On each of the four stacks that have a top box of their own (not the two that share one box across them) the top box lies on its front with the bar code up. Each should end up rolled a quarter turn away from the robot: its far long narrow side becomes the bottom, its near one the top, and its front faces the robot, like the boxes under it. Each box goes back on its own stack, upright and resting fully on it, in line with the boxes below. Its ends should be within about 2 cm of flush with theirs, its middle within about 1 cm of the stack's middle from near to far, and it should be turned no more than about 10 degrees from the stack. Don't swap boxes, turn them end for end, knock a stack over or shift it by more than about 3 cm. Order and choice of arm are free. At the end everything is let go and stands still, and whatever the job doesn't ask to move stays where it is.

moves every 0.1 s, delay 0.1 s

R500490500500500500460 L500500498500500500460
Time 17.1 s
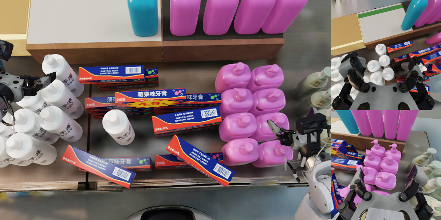C574 R587720309472529592596498530121e583743190 L415682330520558579597501475120e382690220

R500480500500500500460 L499500496500500500460
R500468500501499499460 L499501494501500499460
R500463500500499498477 L498501494501501499478e490491486
R501468501500499498489 L498502495500501500490e490488487
R495468499500498497500e531486513 L496502495
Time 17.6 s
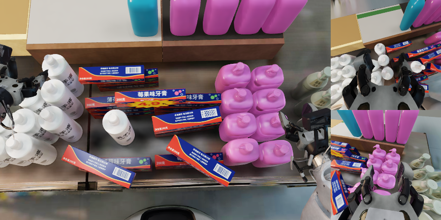C574 R587711309471531591595499530068e587742196 L416682328522557579596500474069e380689217

R491466497498497497500e540480513 L500501493501500500500
R488464497498495495500 L499501493
R493476499499497497500 L498501495
R487478497499497497500e530479506 L499501495500501499500e495494490
R479476494497496497500e538470506 L499501494e494493487
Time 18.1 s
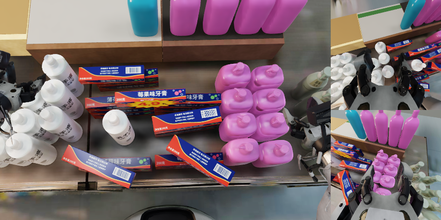C574 R582695308468536588593496536065e603733205 L415682326522556580596500474067e377686212

R477473493497495495500 L497503493501500500500
R486482496499497496500 L499502495
R482483495499497497500e525473504 L499502495
R474484492497496497500e531462506 L499501494500501499500
R471481491497495494500 L499501493
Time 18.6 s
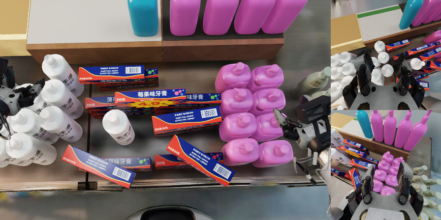C574 R572685304464541583591495542065e617720210 L414683323523555580596499473067e375684207

R481487495498496496500 L498501495
R480488494499496496500e518467505 L499501495501501499500
R472490492497496497500e520459507 L499501494
R469488490496496495500 L498502493501500500500
R479491494498497496500 L499501495
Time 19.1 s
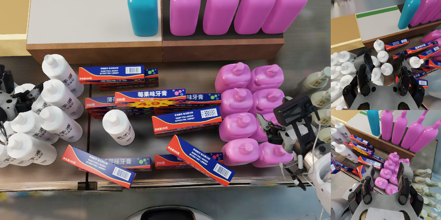C574 R559679300460549578587492549065e626703216 L414683320525553581596498472067e374682202

R478490494499496497500e504476513 L499502495500501500500
R471493491497495497500e500475520 L499502494
R468491491497495495500 L499502493501501499500
R478492494499496497500 L500501495
R476493494499495498500 L499503495
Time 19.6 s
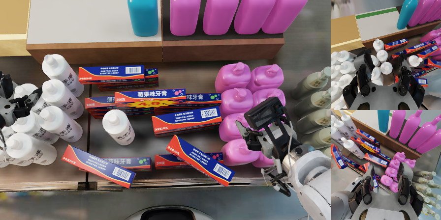C574 R546676296458556572582490556065e625692227 L413683318527551582596497471067e373680197

R470497492496495497500e491478523 L499501494501501500500
R463496490496494496500e492467523 L499501493
R478495494499497497500 L500502495
R477497494499496497500 L500502495500501499500
R470500491496495496500 L499502494e503517497
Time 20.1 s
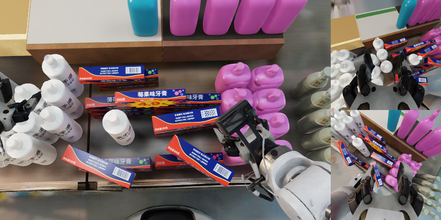C574 R533675291456561566577489562065e620683237 L413683315528550582595497470067e372680194

R464500489496494496500e485469520 L499502493501501498500
R478498494498496497500 L501501495
R478500494498496497500 L500501495
R470503492497495497500 L500501494501501500500
R464504489496494496500e478475518 L499501493
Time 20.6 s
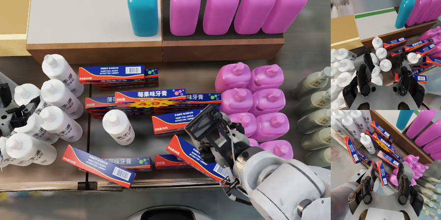C574 R521675287455567559572489568065e614674244 L412684313529549582595495469067e374687193

R478502493497497497500e488477508 L500502495
R479502495498497497500 L500501496501500499500
R471506493497495496500 L499501494
R465508489496494495500 L499501493501501499500
R477505493497496497500e486480506 L500500496
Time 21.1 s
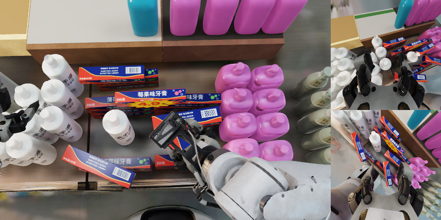C574 R504678282455574549565489576065e603664252 L412684310531547583595495468067e375692192

R478506494497496498500e487479503 L500501495501501499500
R474508494497497496500 L499501494
R467511490496495496500 L499502493
R478507493498496497500 L499501495501501499500
R479509494498496497500e484485502 L500501495
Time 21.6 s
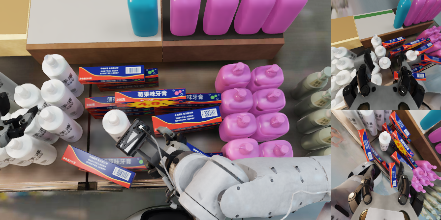C574 R491682278455579541558491581065e592657257 L412684307532545583594494466067e377697190

R473513492496496497500e479482503 L499501494
R470516492496495496500 L499501493501501499500
R480510495498497497500 L499501496
R481512494498497497500 L499502496
R475518493496496497500e477489502 L499501494
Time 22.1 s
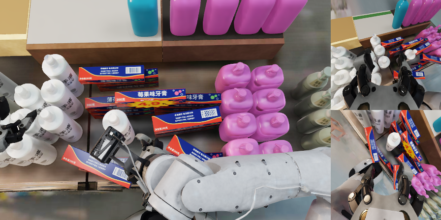C574 R479687274457584534552492585065e581653259 L411685305534544583593493465067e379701188

R470522491496495496500e473489502 L499501493501501499500
R483513497499497497500 L500501495
R484516495498497498500 L499501495
R480523494496496497500 L499501494
R476529491496495496500e474502503 L500501493501501499500
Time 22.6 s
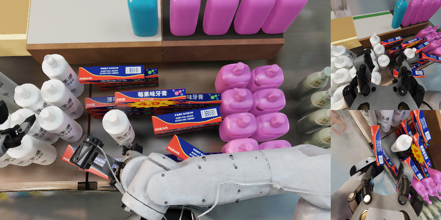C574 R468696271459587526545494589065e571651260 L411685302535542583593492465067e380704187

R485518495497498498500e484497500 L500501495
R490520497498498497500 L500501495
R487527498498496497500 L500501494501500500500
R486533495497495497500 L500501493
R491523496497498498500 L499501495500501499500
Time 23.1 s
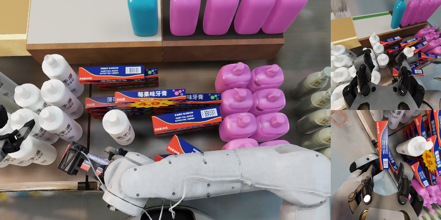C574 R460709268462590519539497592065e562653261 L411685299536541584593492464067e382706185

R496520498498499498500 L499500496e499498493
R497519499 L499501497e499498492
R498519499499499499500 L499501497
R499515498499498499500 L500501497501500500500
R499513499 L500501497
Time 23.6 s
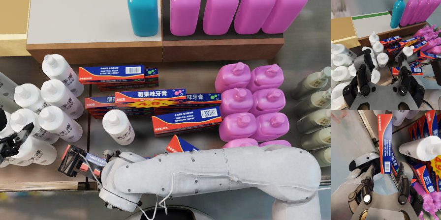C574 R458718267464592516537498593065e558658262 L410685298537540584593491463067e382707183

R499510499 L500501498
R499509499499499500500 L500500498
R499508499
R499509500 L500501498e498497495
R499509500499500499500 L500501498e498497495
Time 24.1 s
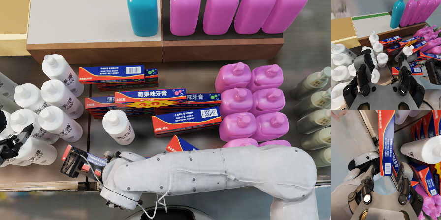C574 R458722267463592515535499594065e558660262 L410685297537539584593491463067e383708182

R500506499
R500502499
hold
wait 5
R499515501
R499527501
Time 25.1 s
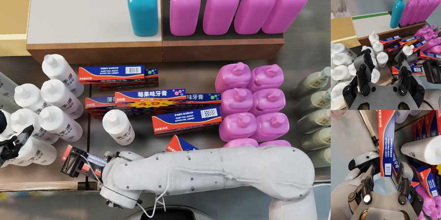C574 R458725267464592514535500594065e557662263 L410686296537540584593491463067e383707181

R500529499
R500522499
R500518499
R500515500
R500512500
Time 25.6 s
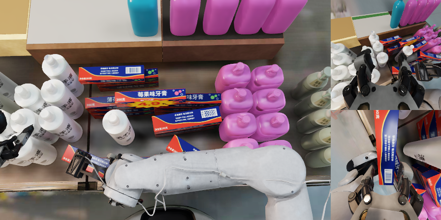C574 R458736267464592514535500594065e557667263 L410686296537540584593491463067e383707181

R500509501
R500508500
R500507500
R500507500
R500507501
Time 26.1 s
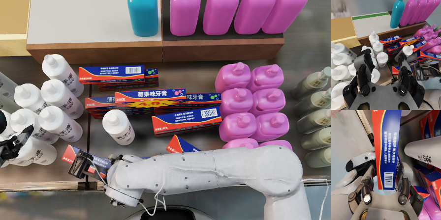C574 R458741267464592514535500594065e556670263 L410686296537540584593491463067e383707181

R500505501
R500502500e500506500
Re500505500
hold
hold
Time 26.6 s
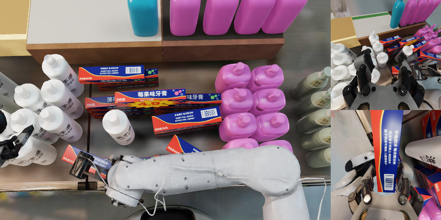C574 R458743267465593514535500594065e556672264 L410686296537540584593491463067e383707181

hold
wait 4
R500500501500500499466 L505496500502503502500
R500500501500500499466 L510492500503505504500
R499499501500500500478 L515489501505506507500
R499499501500500500484 L520487501506508509500
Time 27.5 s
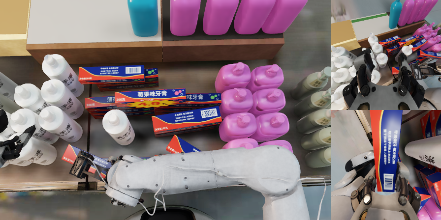C574 R458743267465593514535500594048e556672264 L413683296539539583591497459067e382706182

R499493501501500500485 L523486500507510510500
R499486501501500500485 L524486500508511511500
R498475500 L524487500508511512500
R498469501 L524488500508511512500
R498464502 L523490500508511512500
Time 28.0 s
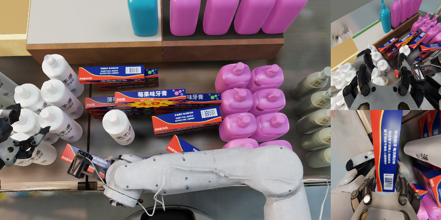C574 R458737267466593514535499594047e556669263 L425676297548536580580520443067e378699185

R499461502 L523492500508511512500
R498473502e503492499 L514495500505506507500
R501476500497502506490e513501501 L515495500505506507500
R506474497493505509490 L520494500507510511500
R509471498493506510490 L523494499508512513500
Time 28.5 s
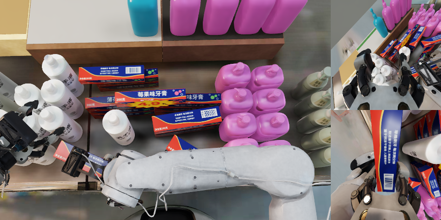C574 R458724266463592512536502593047e559664263 L434672298553535577567538436067e375693188

R510473496493505511490 L522495500508511512500e495481510
R514475496493506511490 L522496500508510512500e496479509
R516477496493506510490 L523496500508511512500
R517479498493505510490 L523499499508511512500
R519480500493505510490 L521501500508510512500
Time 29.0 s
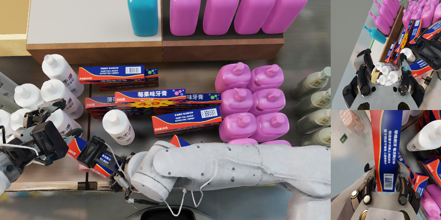C574 R466710264447585504544524587047e576669263 L448668297562538569538563432067e372677192

R521483503493506510490 L522502500508511512500
R522486505493506510490e533524490 L521503501508510513500
R523492508493506510490e532527487 L519508502507509514500
R523495509492506511490 L521511501507510514500
R523499513492506510490 L521511502507511513500
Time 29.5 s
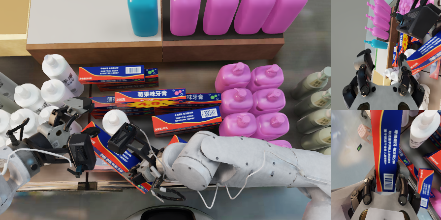C574 R477703267433575499547543577047e592678258 L461668297566542562509578438067e375647191

R523502517493506510490 L521511502507511512500
R522507522496504506490 L520512503508510512500
R521510526 L520513503508510511500
R513506520 L512510503504506507500
R514508520 L511512503504506507500
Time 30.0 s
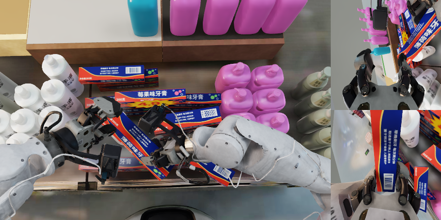C574 R488706277426567498546554571047e603686252 L472674298568548555481584450067e382633198

R517511523 L515514505507509510500
R514510521 L511512503505507507500
R514507521e501507498 L509514504505506507500
R518506524e501507498 L512519505507509510500
R513503521 L510515503504507507500
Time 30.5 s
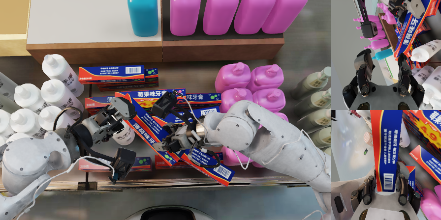C574 R495710287426567497546553571047e605687250 L479680300567553551462585463067e387627205

R513493516 L510518507504505506500
R516483516 L514525511506507508500
R512485514 L510520507503505505500
R508487509 L512515509
R508489505 L516513513
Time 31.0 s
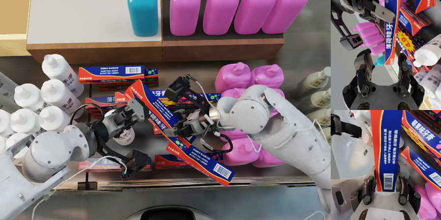C574 R502707294426567497547554570047e606686249 L485690303567557548450582473067e394623215

R509487508 L516515512
R505491505e503489500 L508508507
R501495503e503489500 L506506506
R501498502 L508506508
R500498501 L508507507
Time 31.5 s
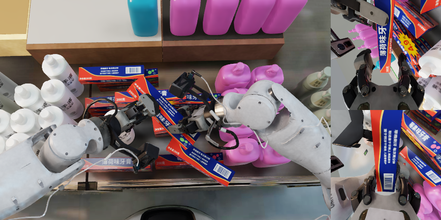C574 R504704295426567498546554570047e608683249 L491695307567557548449582473067e399623222

R500498501 L506505506
L505504506
R499498501 L505503505
R499498501 L504503505
Re502492500 L504503505
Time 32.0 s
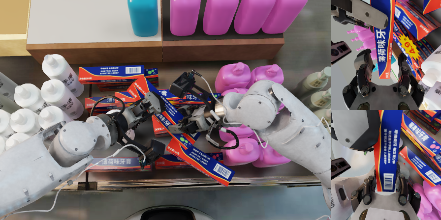C574 R504704296426567498547554570047e608683249 L494698309567557548449582473067e403624227

Re502491500 L503503505
R501499502 L502501503
L500499502
L500498502
L500498502
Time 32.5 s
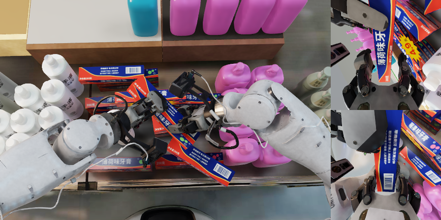C574 R504704296426567498547554570047e608681249 L495699310567557548449582473067e404624229

L500499502
hold
L499499502
L499498502
L499498502
L499498502
L499499502
L499499502
L500499501
hold
L500499501501500500460
L500499501501500500460
L500499501500500500465
L499500500500500501482
L499500500500500501483
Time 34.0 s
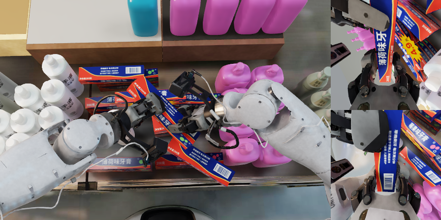C574 R504704296426567498546554570047e608681249 L496699311567557548449582474036e404624229

L499500500500500500484
L499501500500500500484
hold
R500500500500500500524 L499500500
R500500500500500500524
R504498500500500500517 L492499495
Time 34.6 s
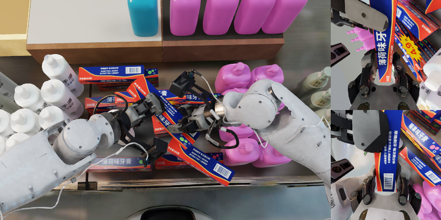C574 R504703296426567498546554570060e608681249 L496699310567557548449582473036e403624228

R507496499 L485498490
R511492500 L477496484
R513490500 L472495480
R511493501 L479495485
R510496498501499498500 L479496485
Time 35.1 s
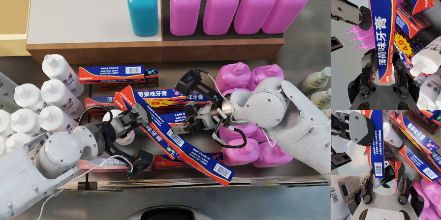C574 R508700296426567498546554571071e610679248 L486699303567558547449581473036e395625219

R512499496501499495500e506487496 L474497481
R513499495501499495500e507485495 L471497479
R509501496501499496500 L483496489
R509506493501498495500 L484498489496495500490
R511511489501498493500 L477501484492492502490
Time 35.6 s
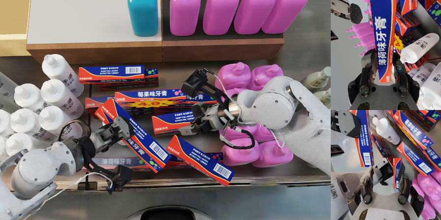C574 R513699294430571498548549573071e612675246 L475699294566559547449581471036e386630207

R512513488501498492500 L478501484489490502490
R511513488502498491500 L482501488488489502490
R510514488502497491500e505488495 L484503490488489502490
R509514488501497492500e504487495 L485504490488488502490e506488491
R509514489501498492500 L486506491487488503490e509485495
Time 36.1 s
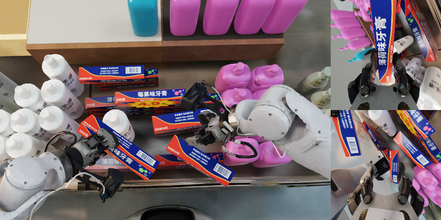C574 R518704289441581499551539576071e614672244 L464703286555572544455569444036e384630198

R508514489502498491500 L486508491487489504490
R508514489502498491500 L487509493487489503490
R507514489502497492500 L487509494487489503490
R507515490501497492500e501487497 L487512494487489504490
R507515490501498492500e500485498 L488514495487489504490
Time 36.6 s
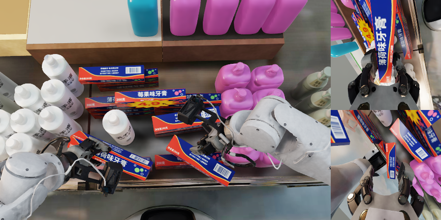C574 R522711285453588501553528580071e615669243 L458709281543584533466549420036e389623199

R508514490502498491500 L490516495487489504490
R507514489502497491500 L491516496487488503490
R506515489501497491500 L493518496486489503490
R505516489501498492500 L493519497486489504490
R505517489501497492500e496487501 L494521498486489504490
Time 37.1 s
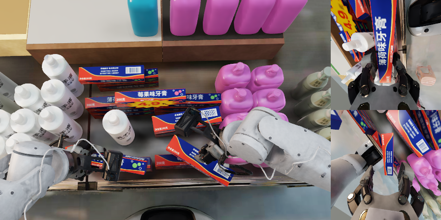C574 R525717281467594503554517582071e614664243 L453718277533593518484525404036e398616207

R505517489501497491500e495484501 L495522499486489504490
R506517490502497491500 L497527500488490503490
R505518490502497492500 L498529501490492503490
R503512493500498495500 L499519500494495502490
R502511494500499496500e495488502 L499516501
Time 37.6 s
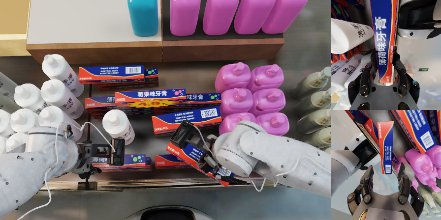C574 R528725277479598506552506585071e612660244 L451731276527596502500502400036e408615221

R503513495501499495500e494486502 L500517502
R505513494501498494500 L501518500
R503510495500499496500 L501513501
R501510496 L501507501
R501510497500499498500e496493501 L501503501
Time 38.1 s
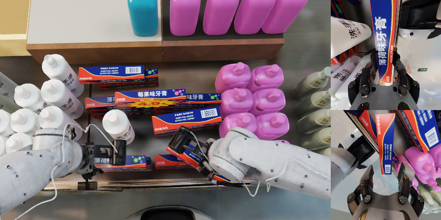C574 R529729276485599508551501586071e610657245 L451739276526597502501501400036e409618226

R501511497e496492501 L501502502
R502509498 L501502501
R502509497 L500502502
R501510497 L500502502
R501509497 L501501502
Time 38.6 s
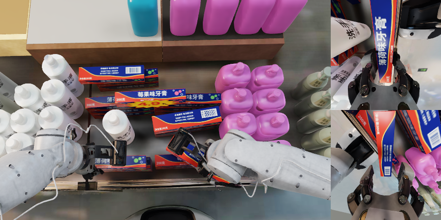C574 R529733276486599508551500586071e609655246 L451740276526596502501501400036e409619227

R501505497e496495501
R501503497e497494501
R502502498
R501502498
R501502498
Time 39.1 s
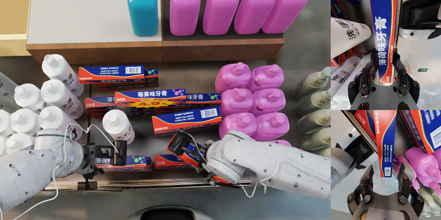C574 R529735275487599508551500586071e608654246 L451740276526596502501502400036e409619227

R501502498
R501502498
R501502498
R500501498
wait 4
R500507500 L500500500500500500526
R500514500 L500500500500500500526
R501520499 L500485499499500500519
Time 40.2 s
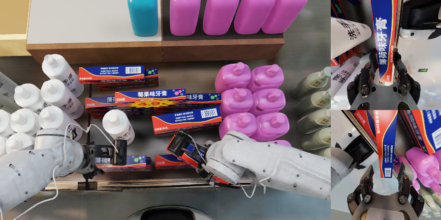C574 R529736275487599508551500586071e608655246 L451740276526596502501502400049e409619227

R501520499 L500474499
R501517499499500499500 L499473502
R500516500 L498479501
R500516501 L498483501
R501516500 L499487500
